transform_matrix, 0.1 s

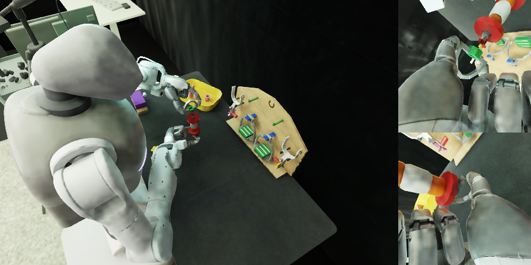R 407 38 98, 100 1 -7, 0 -100 -9, 64, tips -57 -60 202, -56 -139 201, -27 -79 96, -7 -82 91, 12 -87 82. L 400 61 245, 4 -64 -77, 100 1 4, 64, tips -59 59 197, -59 138 198, -26 79 97, -7 82 92, 11 86 82. Camera 86 -554 926, 32 54 -78, 86 -51 0
right matrix: 0.071 0.002 0.997 0.407 -0.088 -0.996 0.009 0.038 0.994 -0.088 -0.071 0.098; gripper: 0.064; thumb: -0.057 -0.060 0.202; index: -0.056 -0.139 0.201; middle: -0.027 -0.079 0.096; ring: -0.007 -0.082 0.091; little: 0.012 -0.087 0.082
left matrix: 0.021 0.999 0.040 0.400 0.770 0.009 -0.638 0.061 -0.637 0.044 -0.769 0.245; gripper: 0.064; thumb: -0.059 0.059 0.197; index: -0.059 0.138 0.198; middle: -0.026 0.079 0.097; ring: -0.007 0.082 0.092; little: 0.011 0.086 0.082

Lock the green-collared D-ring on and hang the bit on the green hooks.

right matrix: 0.071 0.002 0.997 0.407 -0.088 -0.996 0.008 0.038 0.994 -0.089 -0.071 0.099; gripper: 0.021; thumb: -0.058 -0.059 0.202; index: -0.056 -0.138 0.201
left matrix: 0.021 0.999 0.039 0.402 0.771 0.009 -0.636 0.058 -0.636 0.044 -0.770 0.244; gripper: 0.021
